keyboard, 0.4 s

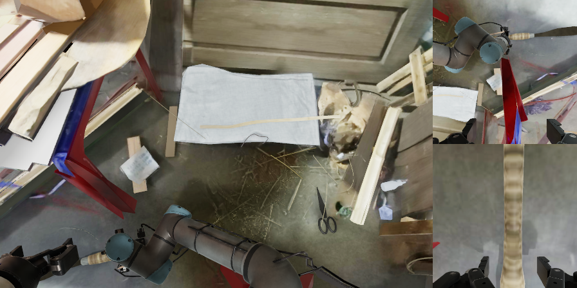R -333 1268 118, -22 97 5, 22 9 -97, 65. L -321 670 71, -7 87 49, -99 1 -15, 88. Camera 1311, 0 92 39, 100 0 0

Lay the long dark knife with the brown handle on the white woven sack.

R> f5 w1 x1
